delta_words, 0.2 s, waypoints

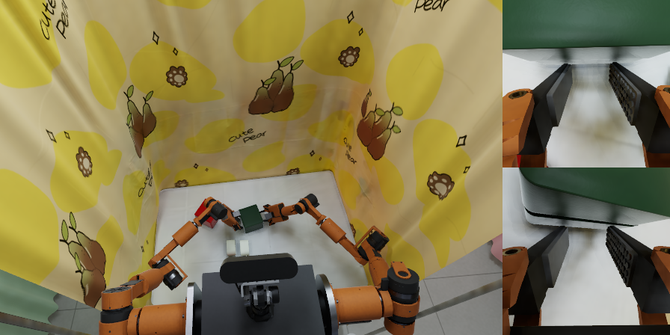R 24 1450 689, -47 83 29, -30 -46 83, 38. L -102 1452 648, 33 94 11, 34 0 -94, 38. Camera 1481, -2 82 57, 100 3 0

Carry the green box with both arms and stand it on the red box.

R left 2 near 1 tipnear 1 open 2 L right 2 away 1 tipaway 0 open 2
